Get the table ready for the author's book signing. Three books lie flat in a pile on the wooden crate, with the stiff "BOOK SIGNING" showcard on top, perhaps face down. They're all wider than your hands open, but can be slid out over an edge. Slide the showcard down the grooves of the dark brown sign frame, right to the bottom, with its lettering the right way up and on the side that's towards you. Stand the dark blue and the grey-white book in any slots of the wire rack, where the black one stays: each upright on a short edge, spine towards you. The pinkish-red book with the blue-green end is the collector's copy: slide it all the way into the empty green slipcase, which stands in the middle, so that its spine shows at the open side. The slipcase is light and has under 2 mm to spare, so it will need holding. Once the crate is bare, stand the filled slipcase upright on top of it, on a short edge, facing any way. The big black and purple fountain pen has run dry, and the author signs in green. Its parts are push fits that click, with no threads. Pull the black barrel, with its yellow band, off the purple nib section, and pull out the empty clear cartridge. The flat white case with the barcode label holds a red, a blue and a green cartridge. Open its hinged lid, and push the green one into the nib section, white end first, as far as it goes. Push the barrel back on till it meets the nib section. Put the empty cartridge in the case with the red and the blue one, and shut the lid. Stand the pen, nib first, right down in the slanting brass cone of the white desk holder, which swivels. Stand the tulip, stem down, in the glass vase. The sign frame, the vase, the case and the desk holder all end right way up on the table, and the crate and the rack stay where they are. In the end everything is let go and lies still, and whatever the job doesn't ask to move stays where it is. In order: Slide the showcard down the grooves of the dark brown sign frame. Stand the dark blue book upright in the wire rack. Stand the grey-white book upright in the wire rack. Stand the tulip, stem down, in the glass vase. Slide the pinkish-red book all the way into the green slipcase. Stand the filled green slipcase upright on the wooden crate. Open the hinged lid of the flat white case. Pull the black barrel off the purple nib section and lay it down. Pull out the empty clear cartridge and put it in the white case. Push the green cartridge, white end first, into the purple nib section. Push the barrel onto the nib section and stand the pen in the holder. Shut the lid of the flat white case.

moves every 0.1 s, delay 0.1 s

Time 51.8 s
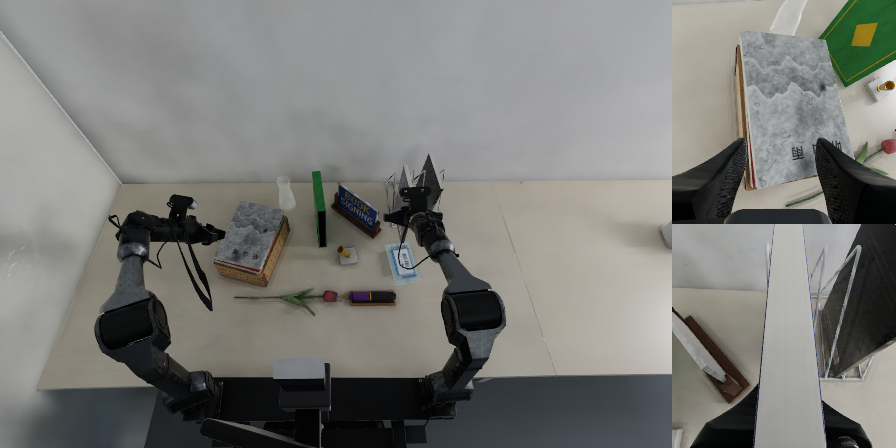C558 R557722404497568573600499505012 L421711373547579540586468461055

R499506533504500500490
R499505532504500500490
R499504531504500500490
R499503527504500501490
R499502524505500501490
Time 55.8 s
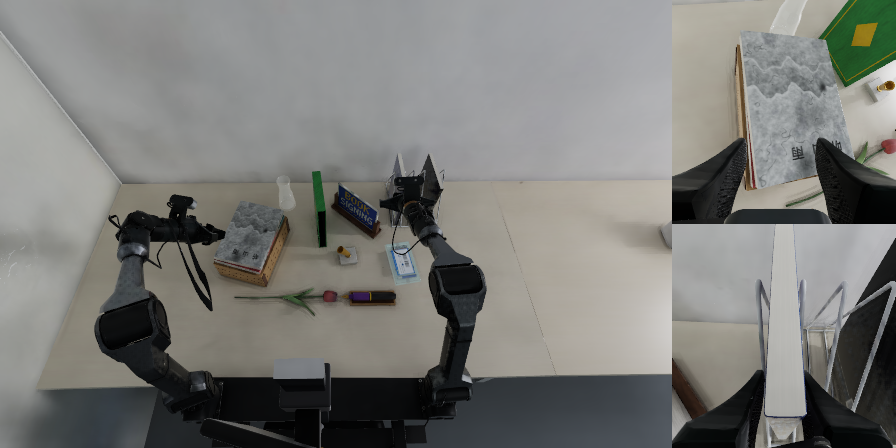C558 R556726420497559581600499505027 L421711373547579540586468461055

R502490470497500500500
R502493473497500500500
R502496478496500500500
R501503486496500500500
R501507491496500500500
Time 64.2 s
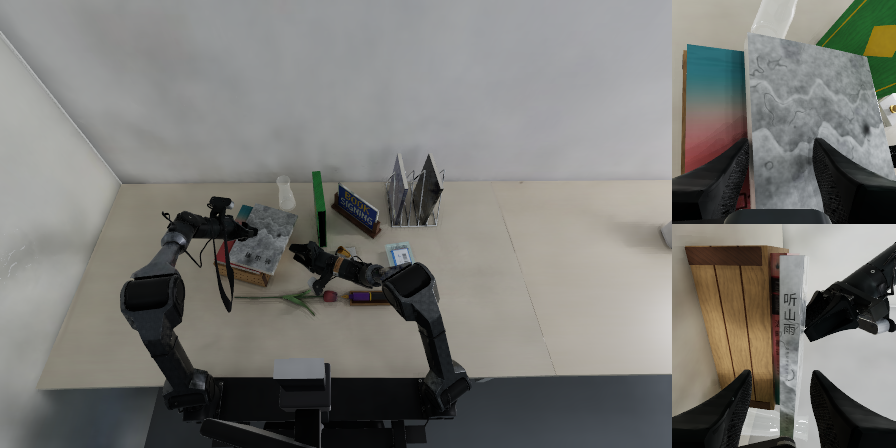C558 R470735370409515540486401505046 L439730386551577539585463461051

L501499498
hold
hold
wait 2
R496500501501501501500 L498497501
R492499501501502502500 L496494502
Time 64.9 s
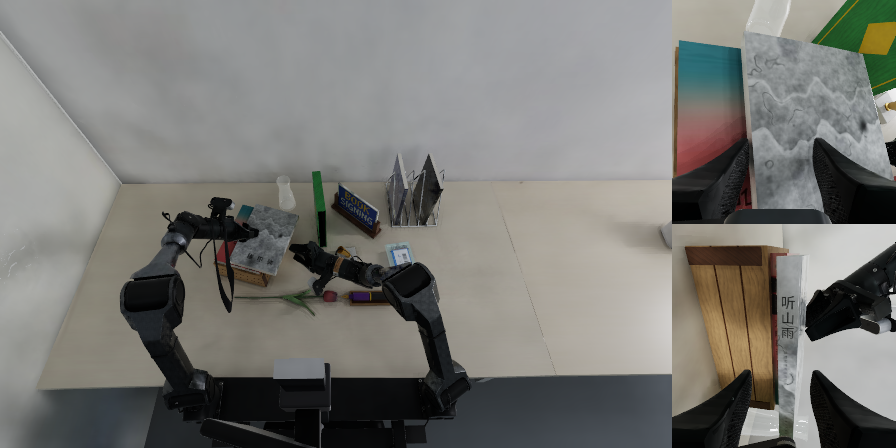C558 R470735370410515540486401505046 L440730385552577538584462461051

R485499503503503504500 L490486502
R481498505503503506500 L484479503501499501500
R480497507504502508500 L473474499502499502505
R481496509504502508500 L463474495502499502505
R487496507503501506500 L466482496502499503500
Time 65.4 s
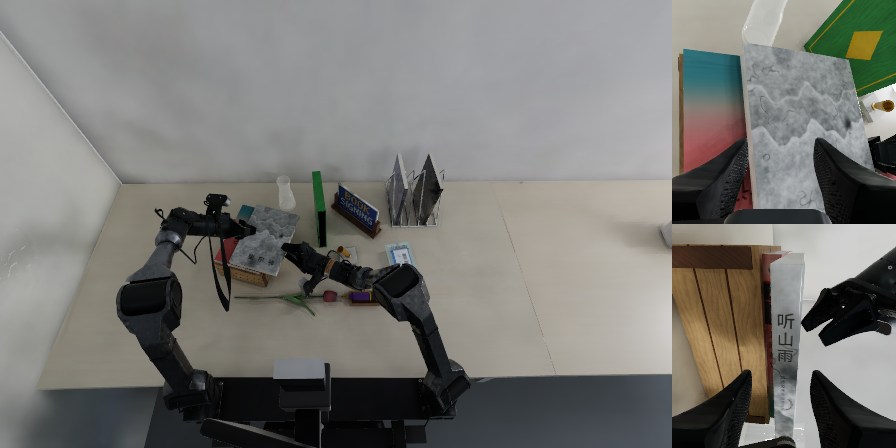C558 R462735372410506543494400502046 L436723383554576537583460461055

R489496507503501505500 L464485493502499503500
R488496507503500505500 L461485490502499503500
R489497506503500505500 L464486490502499503500
R490498505502500504500 L467488491502499504500
R491498504502500504500 L471490493502500504500
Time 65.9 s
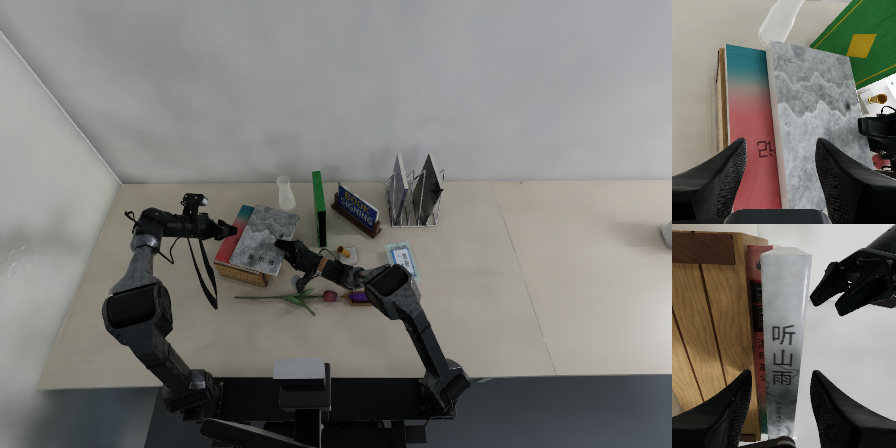C558 R457735375410499544500400499046 L425717378554575538583459463055

R494498503 L479494496502500504500
R497497501 L484497500502500504500
R500498501501500501460 L488499502502500504500
R500498501501500500460 L490499503502500503500
R500498501500500500467 L489499504502499503500
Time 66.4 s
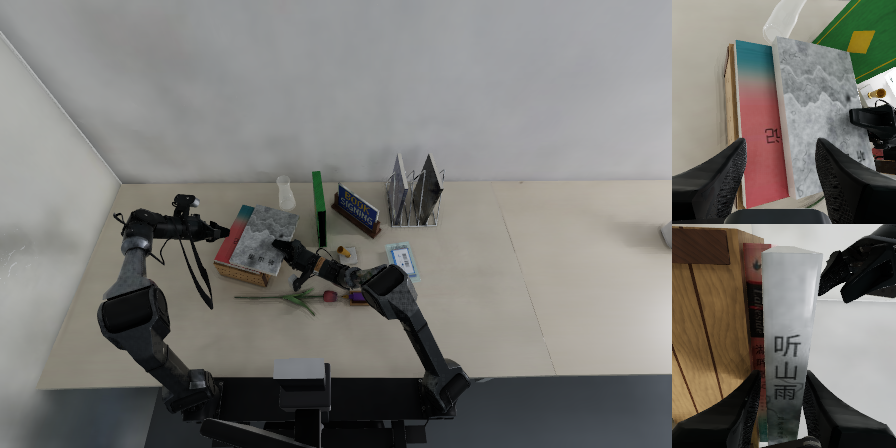C558 R456735375410497544502400498018 L423715377554575537583459462055

R500498500500500500482 L489499504502499503500
R500498500500500500482 L491500503502499503500
R500498500500500500482 L494501502
R500495500 L496501502
R500493500 L498500502
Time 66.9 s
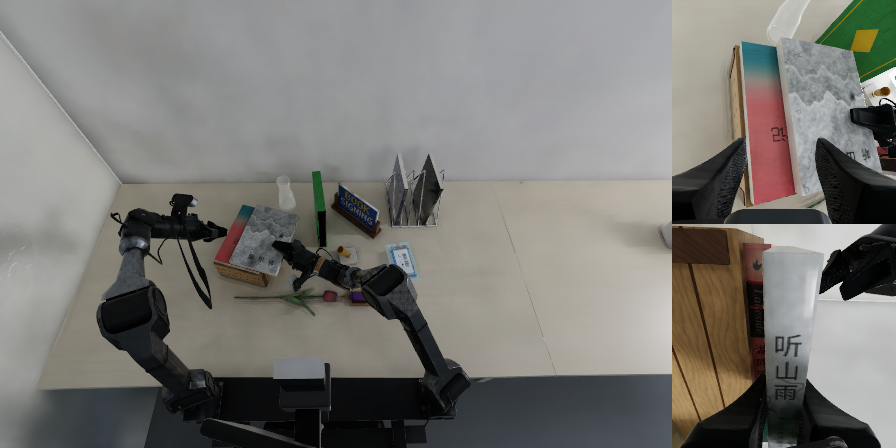C558 R456735375410497544502400498018 L421715377553576538584461461055

R500486500501500501490 L499500502
R501481500
R500480499
R500477499
R500475499502499503490
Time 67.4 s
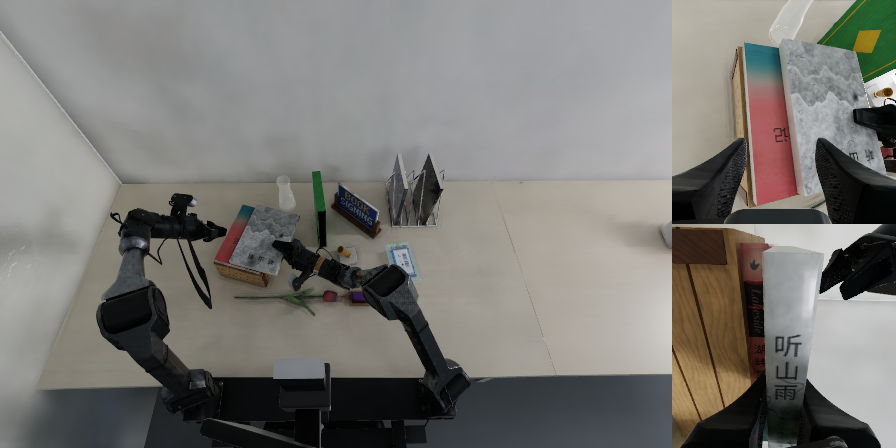C558 R456734375410499544500400499018 L420715377552576538584462461055

R499473498502499503490
R499471498503499504490
R499471498503499504490
R499469498504499505490
R499467498504498505490
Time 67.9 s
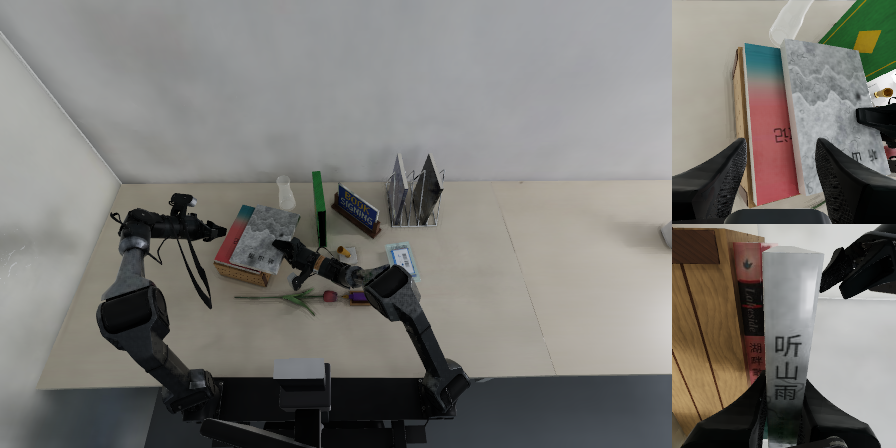C558 R456733375411502545498400501018 L420715377552576538584462461055

R498468498504498506490
R498471499504498506490
R499473499504499505490
R499473499504499505490
R499473500505499505490
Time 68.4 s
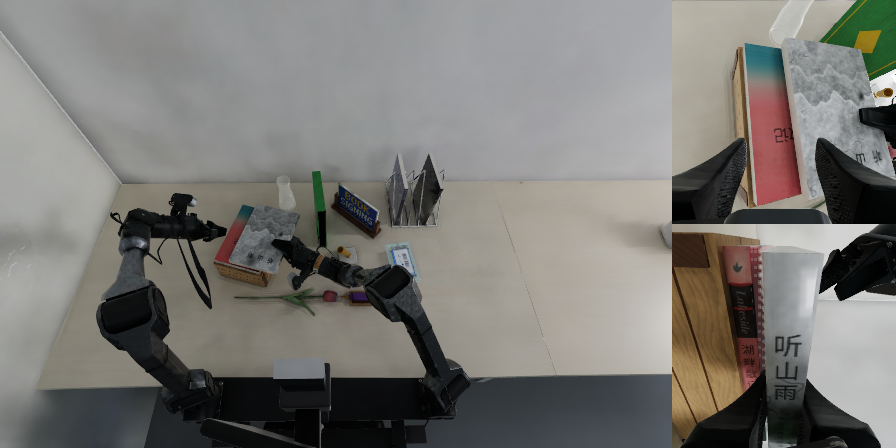C558 R456732375410502544498400501018 L420715377552576538584462461055

R499473499505499506490
R499477499504499505490
R499483500503499504490
R500490500502500503490
R500495501
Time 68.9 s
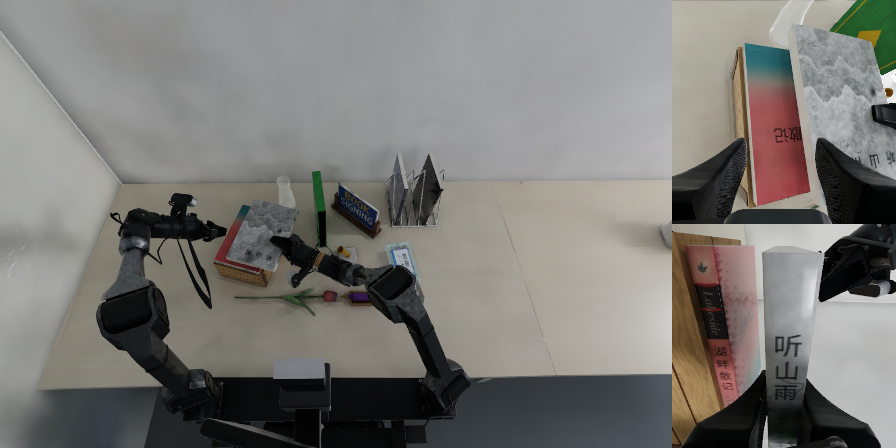C558 R455726375410498543502400498018 L420715377552576538584462461055

R500498501
hold
hold
R503490497499500500490
R506480493
R513462483497500501490
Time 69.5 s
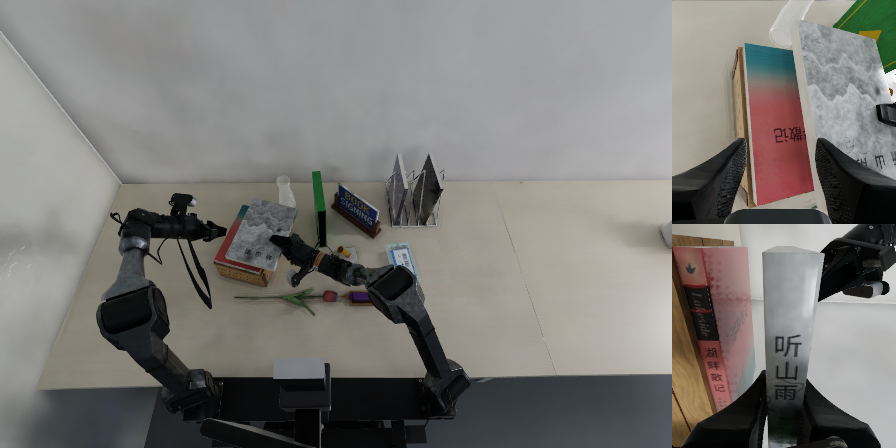C558 R456722374410495543504400497018 L420715377552576538584462461055

R519451474495500501490
R525449466493500501490
R528450462492500500490
R531457458492500500490
R534463455491500499490
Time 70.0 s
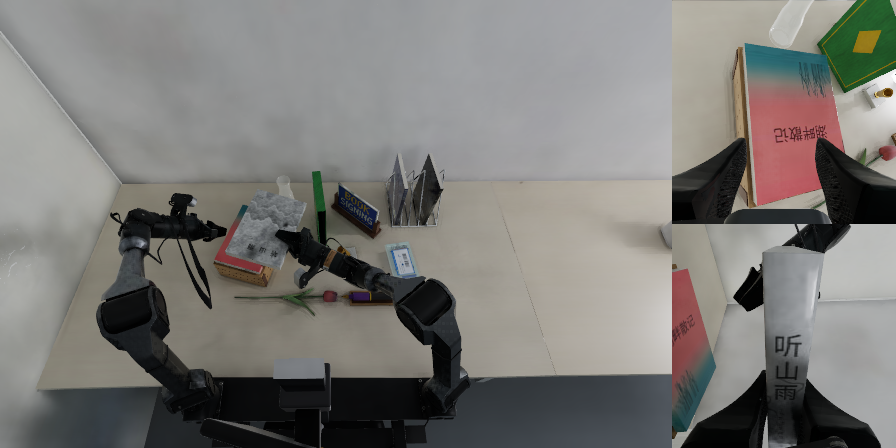C558 R466696361410493544509400502018 L420715377552576538584462461055

R537472452491500499490
R540477450491501500490
R544488457490503501490
R546496466488505501490
R551511494483511504490
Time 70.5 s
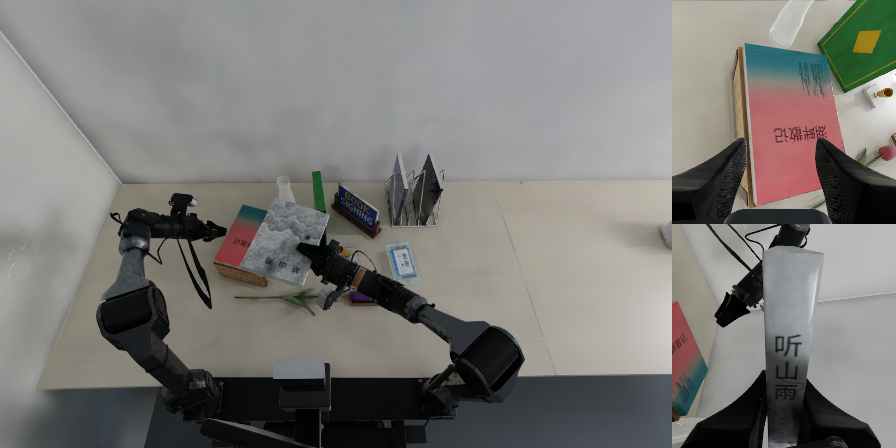C558 R484681342411492546514401510018 L420715377552576538584462461055

R556523519478517506490
R562532535475521509490
R566534539474523511490
R570532536475524514490
R571529531477524517490
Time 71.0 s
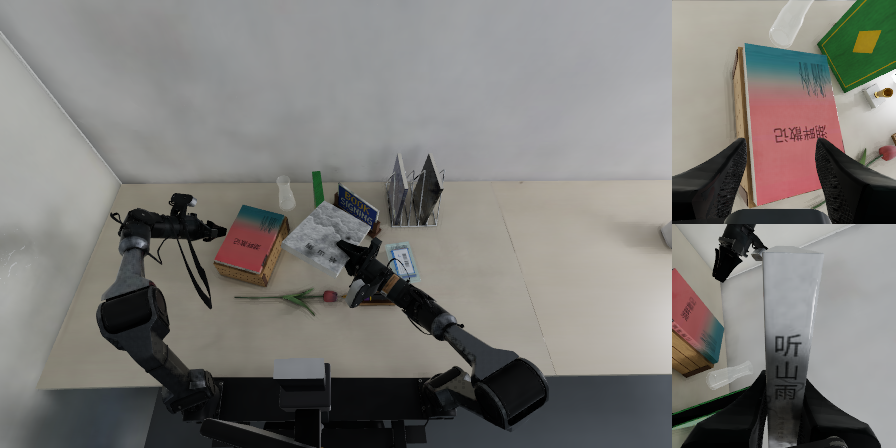C558 R508688353428499569532410531018 L420715377552576538584462461055

R572527524479524520490
R573526519480525521490
R572525515482525523490
R570525514483524524490
R563525522483522526490
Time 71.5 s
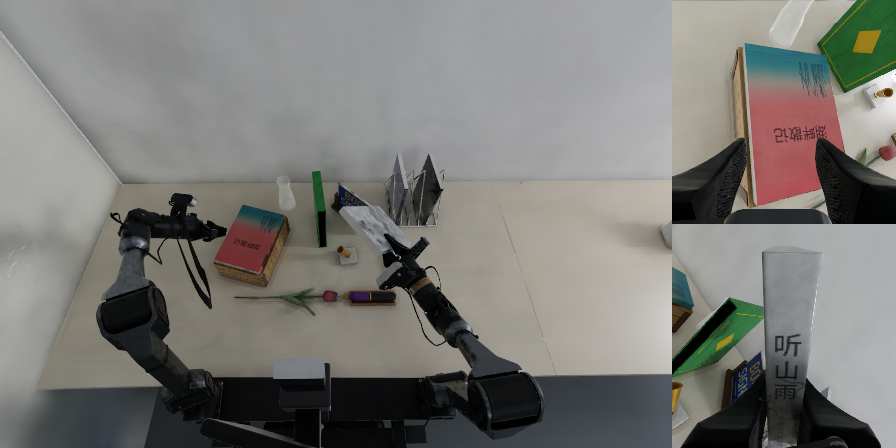C558 R538696362457503590567433533018 L420715377552576538584462461055

R555525530483521528490
R550529537483520530490
R550530541484520531490
R552533540486520532490
R553536538487520532490
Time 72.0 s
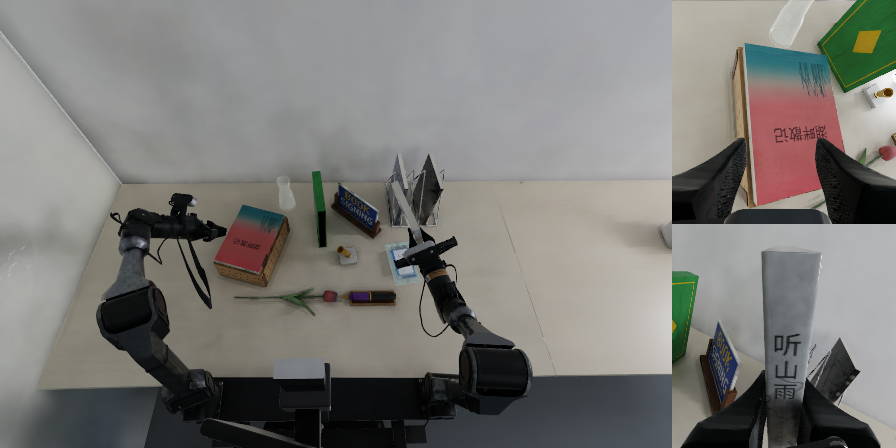C558 R559703377482509598594472520018 L420715377552576538584462461055

R544533529490516526490
R535528522492513520490
R520520512495507511490
R509514506496503506490
R503511502497501502490
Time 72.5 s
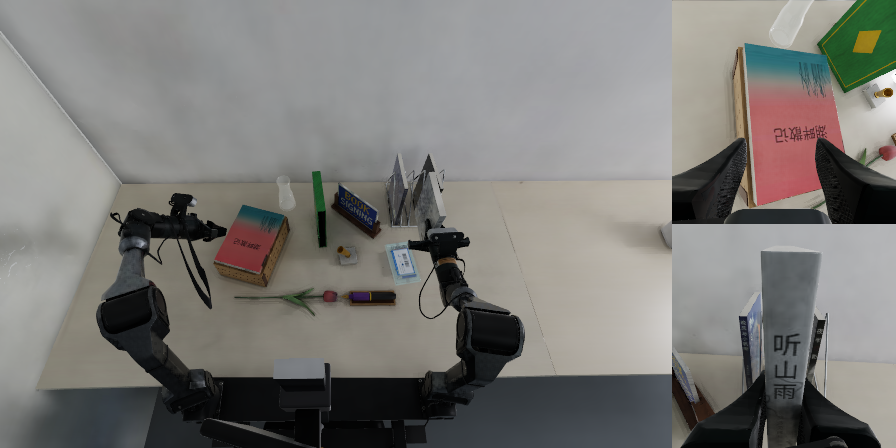C558 R572710386496515599600498504018 L420715377552576538584462461055

R502510501497501501490
R501510501
R501510501
R500509501
R500507500
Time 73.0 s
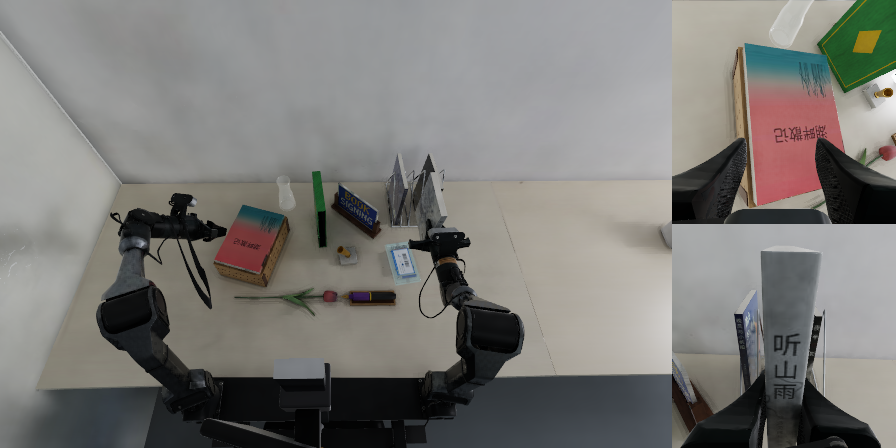C558 R573711386497516599600499503018 L420715377552576538584462461055

R500504500
R499502500
hold
hold
hold
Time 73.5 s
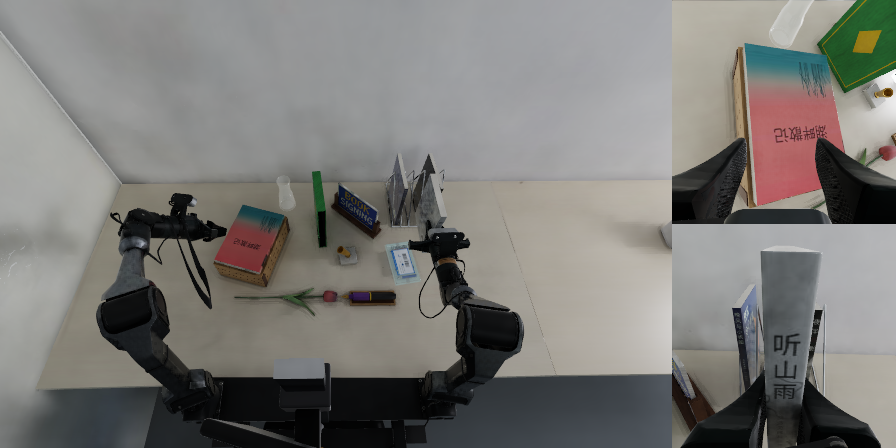C558 R573712386497518598600499503018 L420715377552576538584462461055

hold
R500500501
R499501502
R499503505500499500490
R499504507
R499505511
R497504513
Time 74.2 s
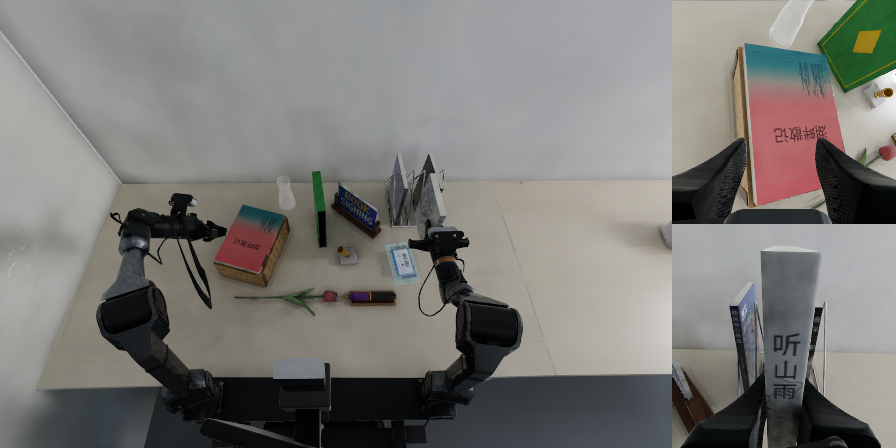C558 R573714388497519598600500503018 L420715377552576538584462461055

R497503515
R498502516
R498502518
R499503520
R498505524
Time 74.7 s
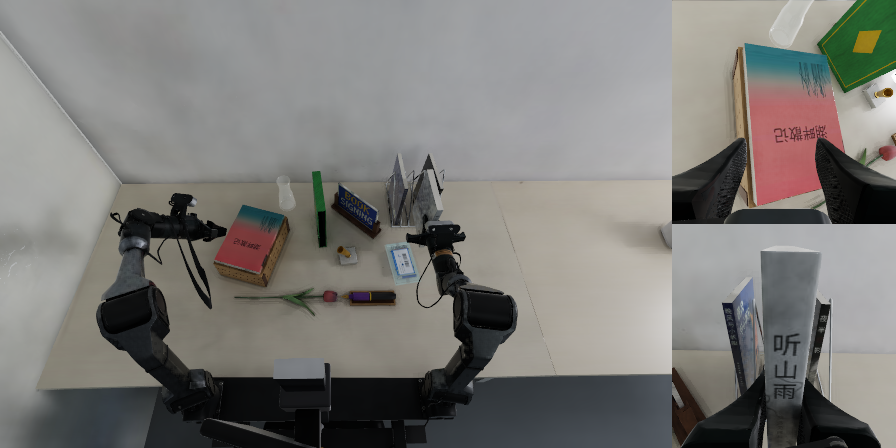C558 R573717394496519598600500504018 L420715377552576538584462461055

R498506528
R498507531
R498508532
R498509531
R499510531
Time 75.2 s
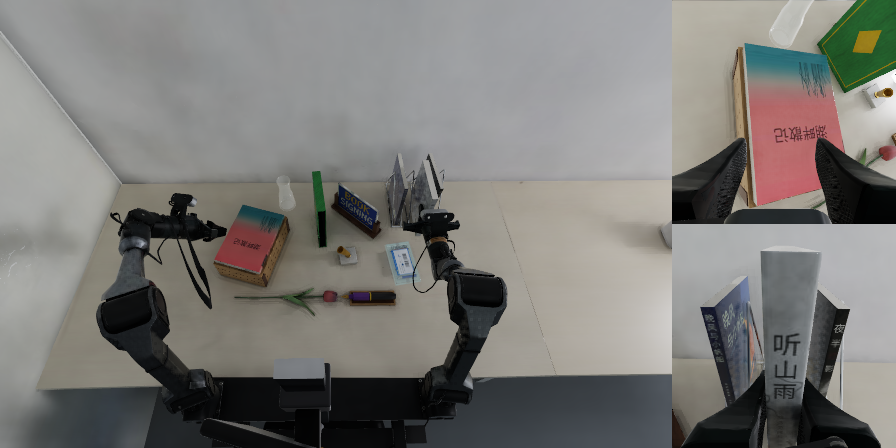C558 R572721408496518598600501504018 L420715377552576538584462461055

R499509529
R499508527
R498504517
R498503514
R498502513
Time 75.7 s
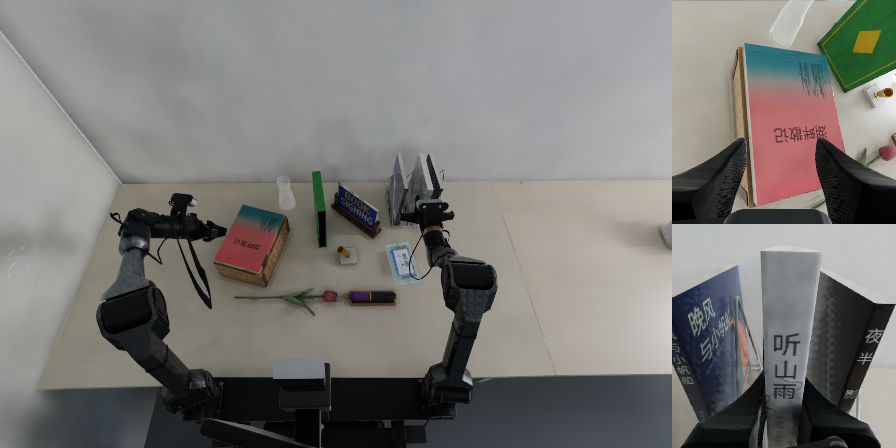C558 R572725418496519598600501504018 L420715377552576538584462461055

R499500511
R499501510
R499501509
R499500509
R499501506
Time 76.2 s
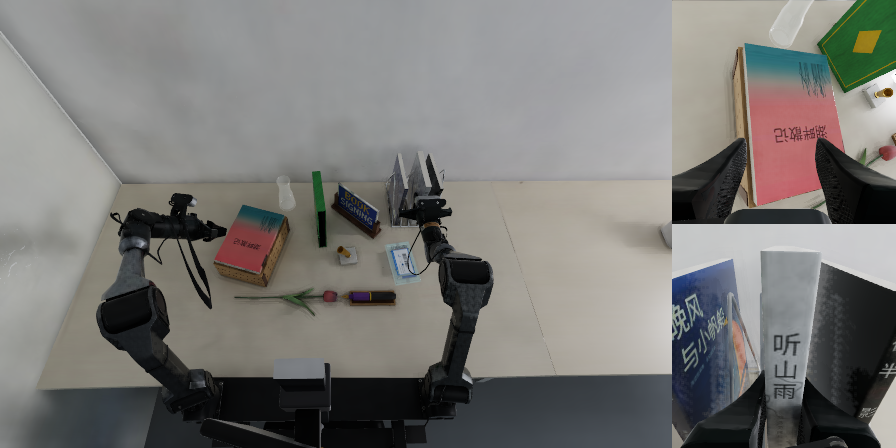C558 R571727422496519598600500504018 L420715377552576538584462461055

R499502504
R499503502
R499503501
R499500501
R499500501
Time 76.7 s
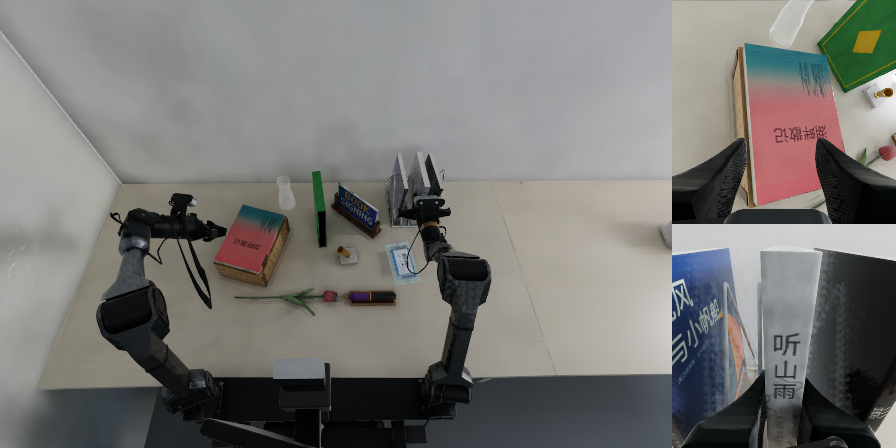C558 R572730423497519598600500503018 L420715377552576538584462461055

hold
hold
hold
hold
hold
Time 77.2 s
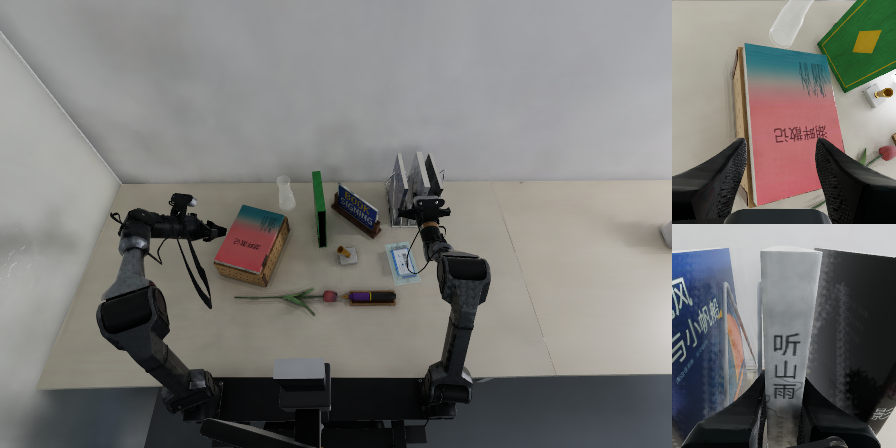C558 R571730424497519598600500504018 L420715377552576538584462461055

R499499499501499499514
R499499499501499499512
R499499499501499500510
R499506498
R500510498496500500500
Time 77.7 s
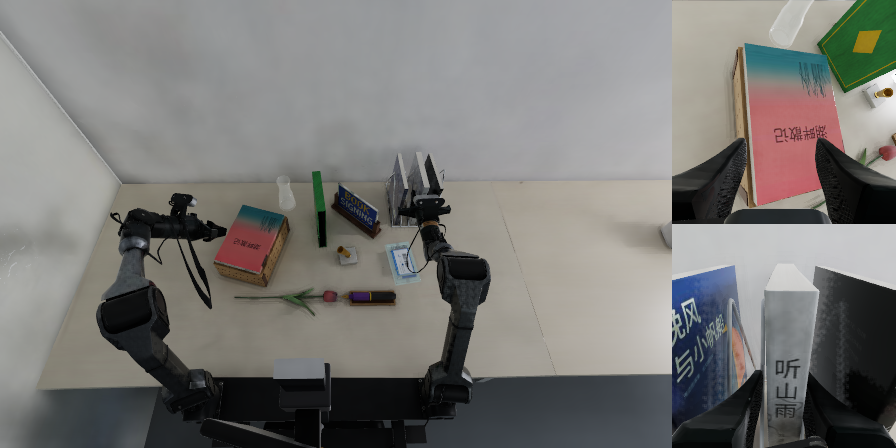C558 R571727424496514599600499504029 L420715377552576538584462461055

R500510498496500500500
R500511497496500500500
R501511496496500500500
R501510492497500500500
R501509488497500500500
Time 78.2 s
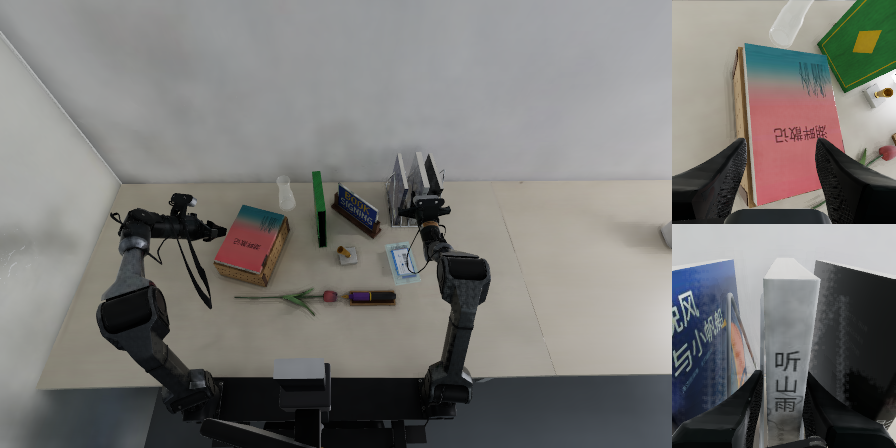C558 R571728424496516599600499504029 L420715377552576538584462461055

R502505483
R502499479
R503496477
R504495478
R505496481
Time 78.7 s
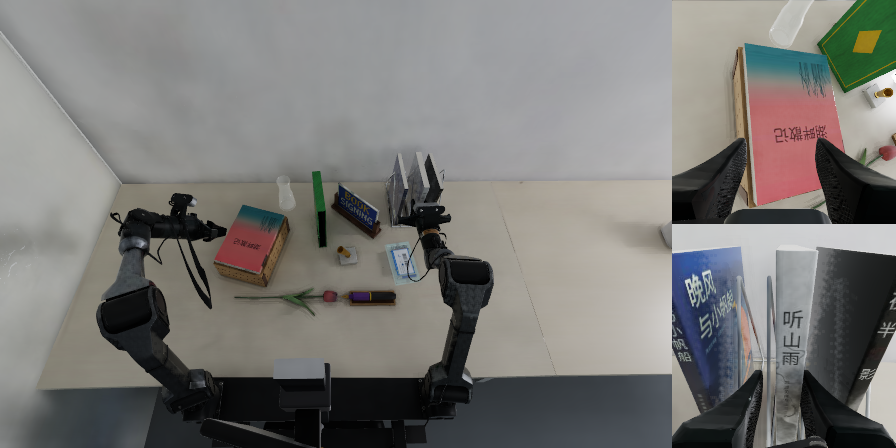C558 R571729416495519598600500505029 L420715377552576538584462461055

R505496484
R504496486
R503497491
R504498492
R504498492
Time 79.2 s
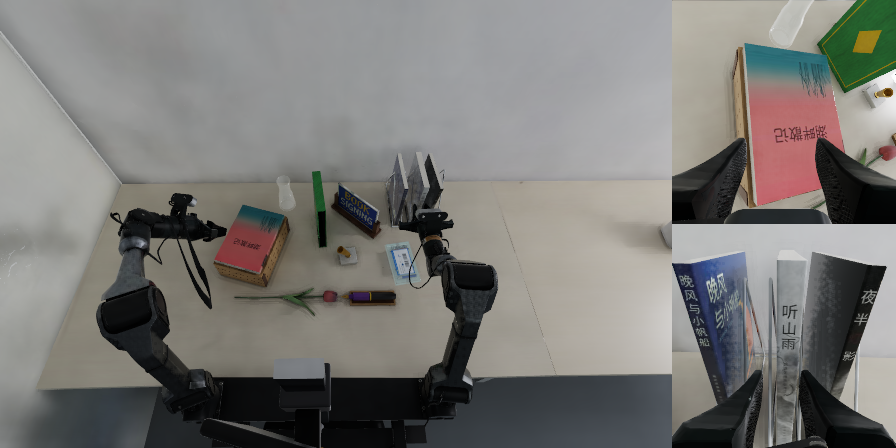C558 R571728411495518598600500505029 L420715377552576538584462461055

R504498490
R504498490
R504498492
R503499495
R503499497
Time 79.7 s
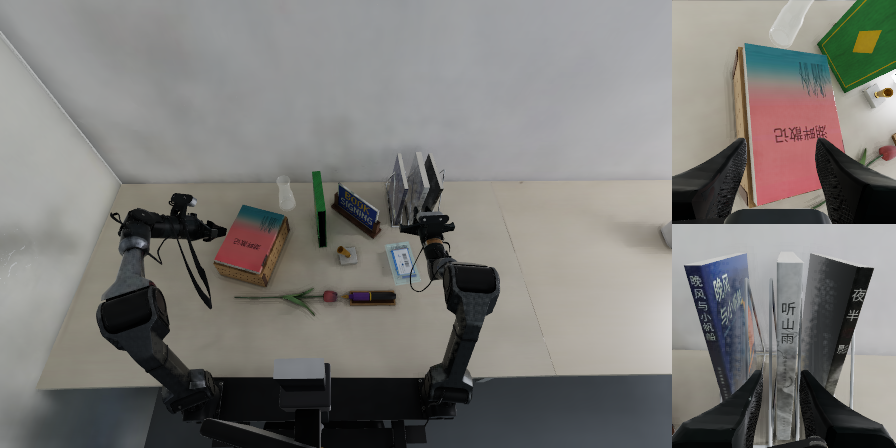C558 R571728408495518598600500505029 L420715377552576538584462461055

R503499498
R503500498
R503500498
R503500498
R502500499
hold
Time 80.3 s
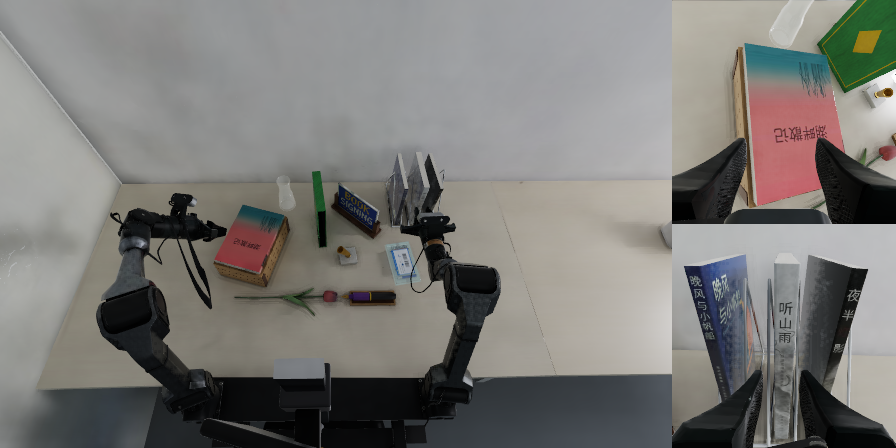C558 R572728408496518598600500504029 L420715377552576538584462461055

hold
hold
R495497493497499500500 L511504496499505503480
R490493486496497500500 L522506492499509505480
R481490470491493499500 L543512483498519511489
R473490457487491499500 L560515475497526516500
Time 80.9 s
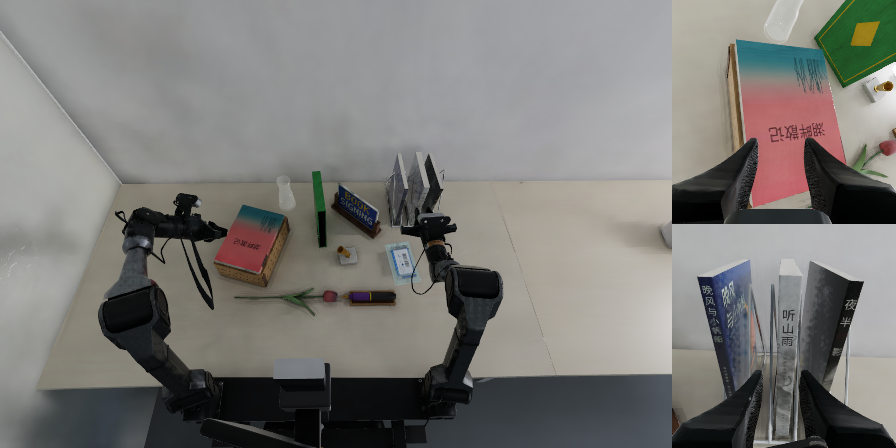C558 R570724403493520598600498507029 L426717376552579533582465455036

R471493446484490498500 L568517466499532520500
R472496441483490497500 L568517461500535521500
R470499441484490498500 L564516457503537522500
R468500442484489499500 L561514454505538523500
R468500443485490500500 L551518453505538525500
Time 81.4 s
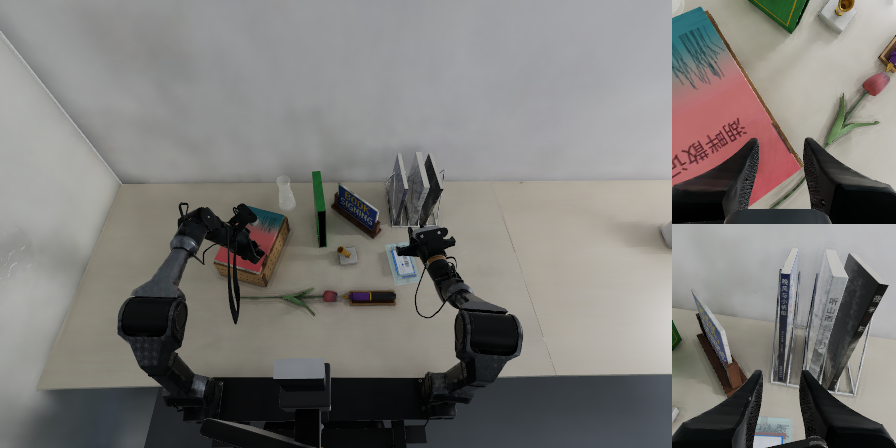C558 R559719380481537591597497522029 L454723360537592510556486418036

R469499443486490500500 L542523453506538526500
R478501454489494499500 L519540459503535530500
R487502464491497498500 L500553463500532534500
R496504480494499498500 L490550474500525531500
R500504491496501499500 L487543481500520526500
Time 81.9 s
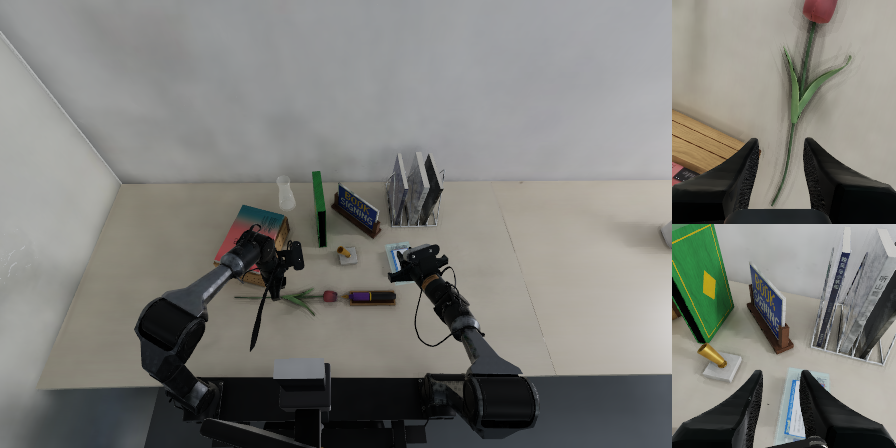C558 R550716362472547583594498533029 L463738343500600501510501401036

R501505497497501500500 L491525490500512515500
R502504499497502500500 L495513495500505507500
R502504499498502500500 L497506498500501503500
R502504499 L498505498
R501502500 L498505498
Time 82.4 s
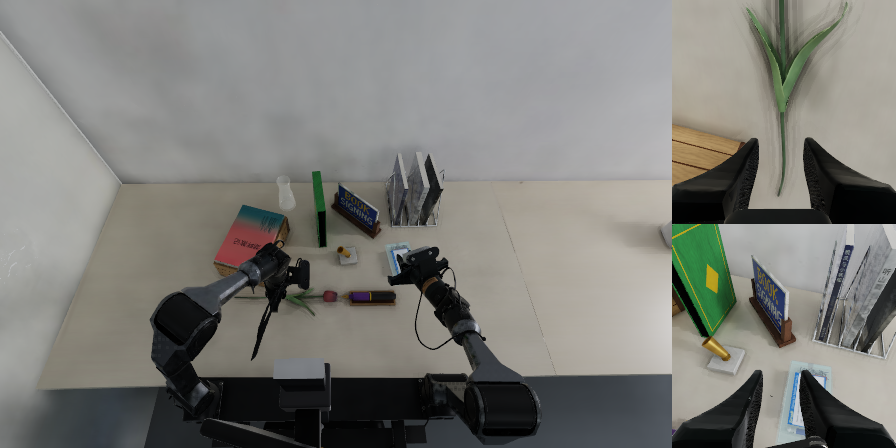C558 R550717361472549583595498533029 L461743341488599502501503400036

L498505497
L498504498
L499502499
hold
hold
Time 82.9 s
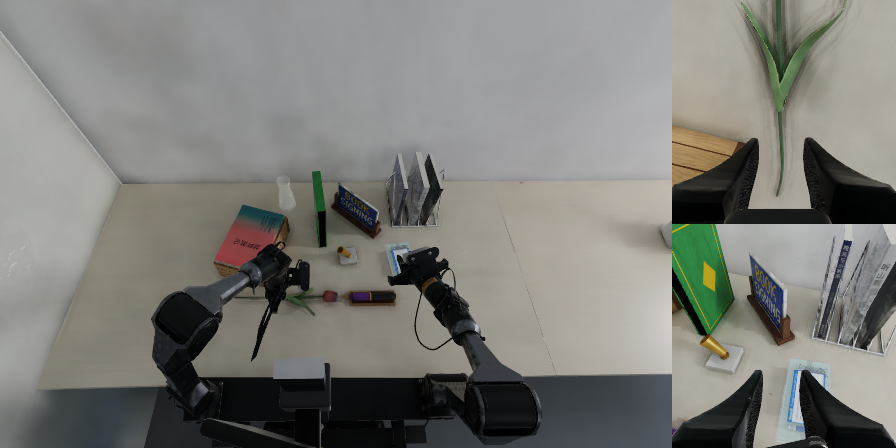C558 R550718361473550582595499532029 L461744340487599502501502400036

hold
L499503500
L498506501
L497512502
L497518503
L496521504501500500500
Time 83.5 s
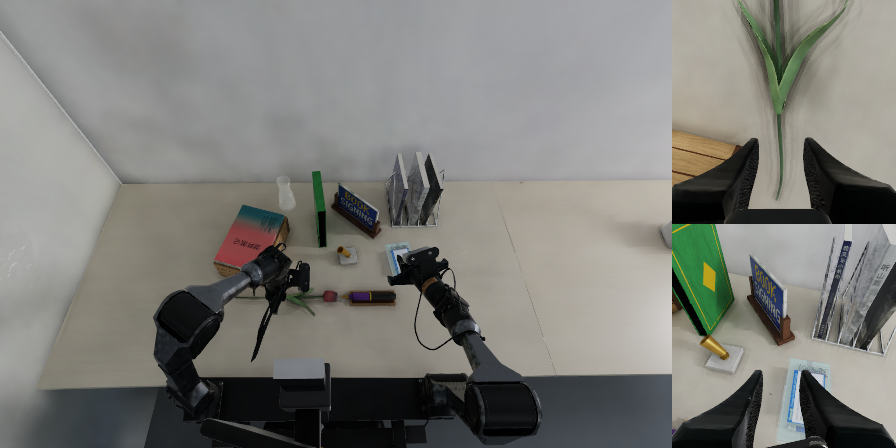C558 R550718361473550583595499532029 L461748340487599502500502400036

L496520504
L497515504
L497512504502499499500
L497511503
L497510503
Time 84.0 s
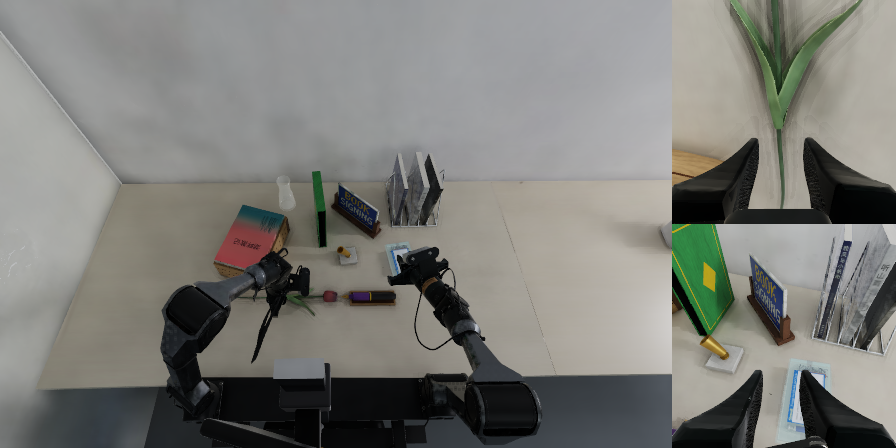C558 R550718361473550583595499532029 L460755341487599503499503400036

L497509503
L497507503
L497507503
L496508503
L497506502
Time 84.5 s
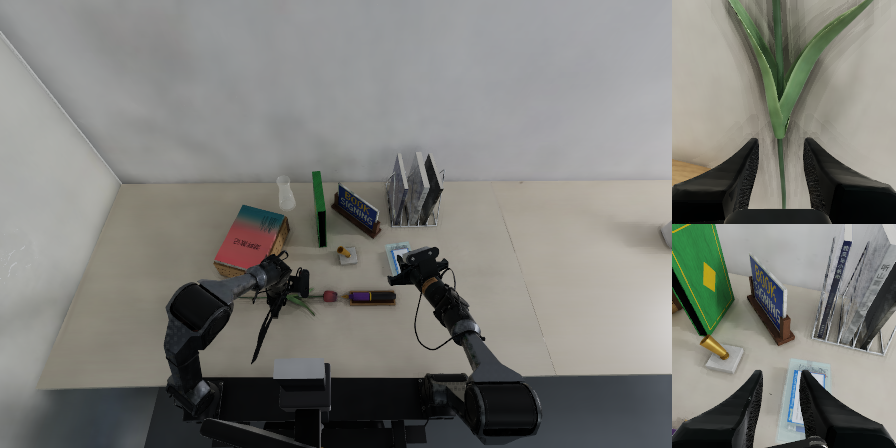C558 R550718361473550583595499532029 L460758341487599504499504400036

L497504502
L497501501
L497500501
L497500501
L498500502
L498499502
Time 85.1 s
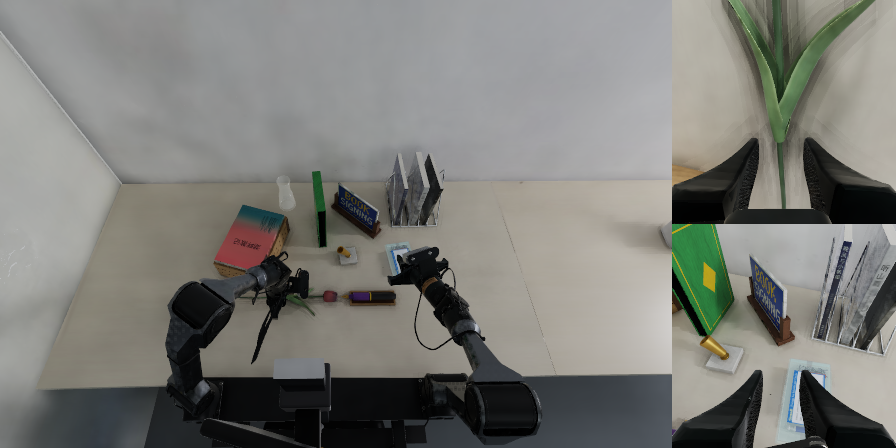C558 R550718361473550583595499532029 L459759341487599504500504400036

hold
hold
hold
L501500500501500500464
L501500500501500500464
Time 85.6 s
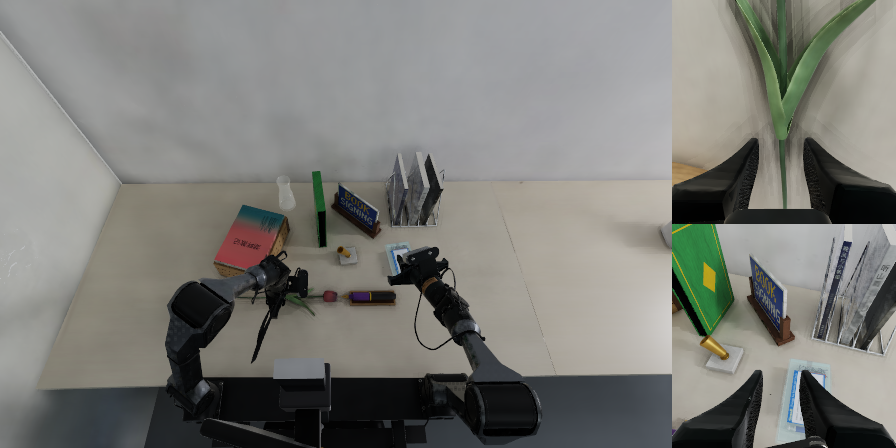C558 R550718361473550583595499532029 L459759342487599504500504400022

L501500500501500500478
hold
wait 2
L500494499
L500488499
L500475499
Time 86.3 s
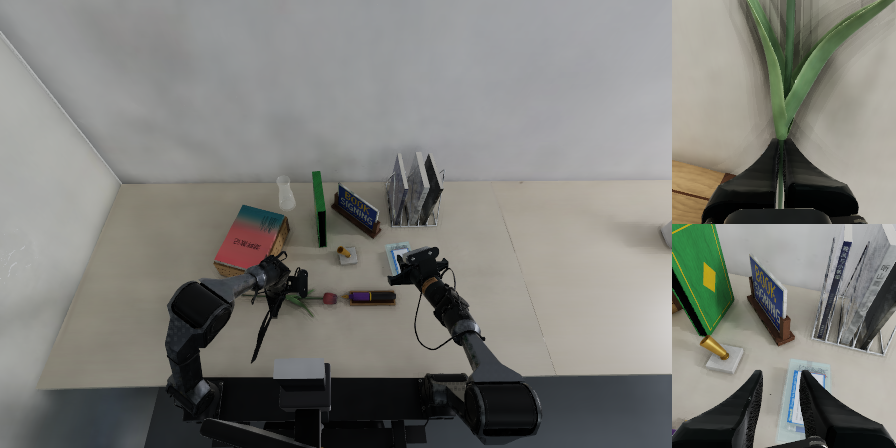C558 R550718361473550583595499532029 L459758342488599505501505400003

L500464499
L508456502503493496497
L516454504507487491497
L528452505511476484497
L536450505513469478497
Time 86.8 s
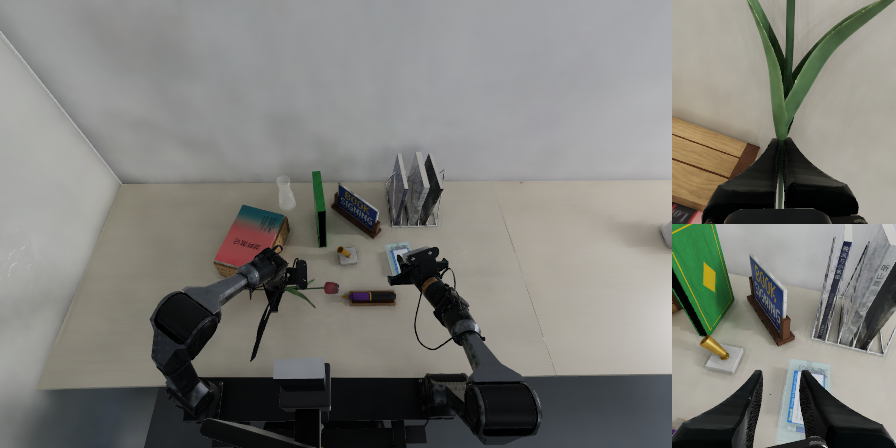C558 R550718361473550583595499532029 L462744344493599512513513402003

L540447505513465473497
L541445505512465470497
L533448518514466469497
L525451530516467470497
L512456549519469472497
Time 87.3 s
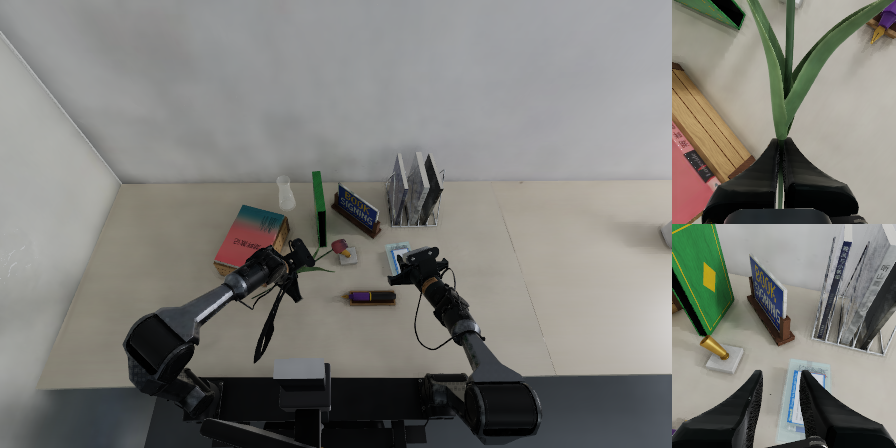C558 R550718361473550583595499532029 L475726349515593533562517423003

L503459563523470475497
L498456571524473473497
L497453572525475471497
L498451569524481469497
L499450566523485468497
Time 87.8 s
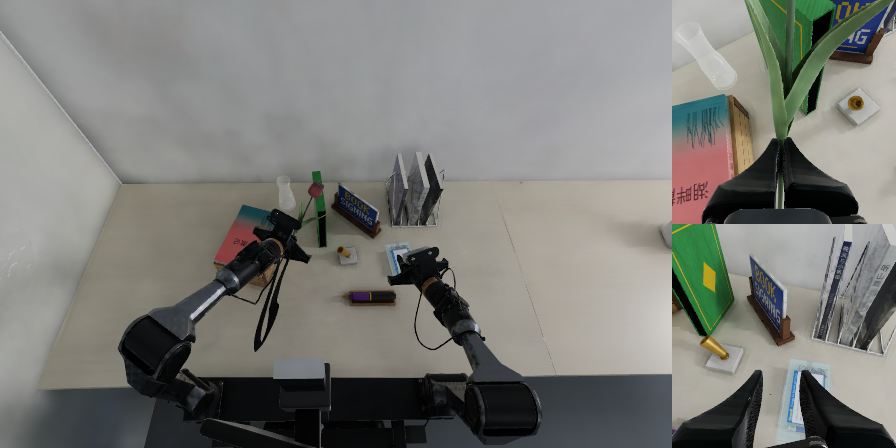C558 R550718361473550583595499532029 L474711375525569568591508459003

L494450564522493474497
L490451563522498480497
L481453561522504488497
L476455559522506491497
L468460554521509494497
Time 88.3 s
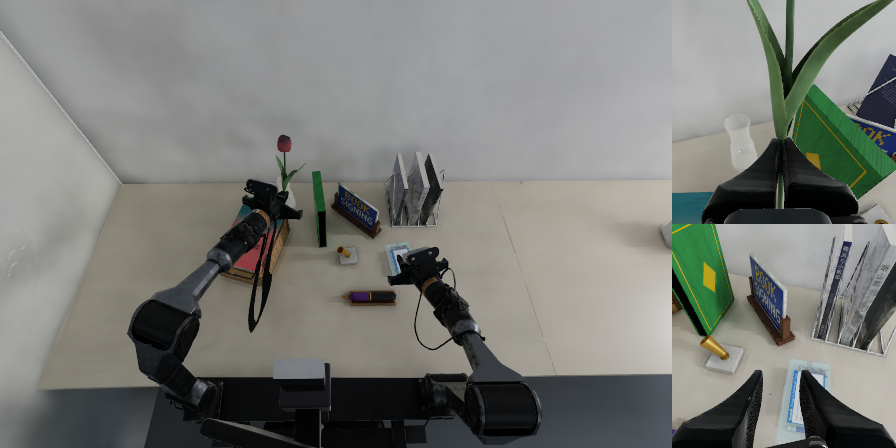C558 R550718361473550583595499532029 L467694401535538586593495464003

L463464550519511496497
L466473538515511498497
L472481526511510499497
L486488513506507500497
L496492506503504499497
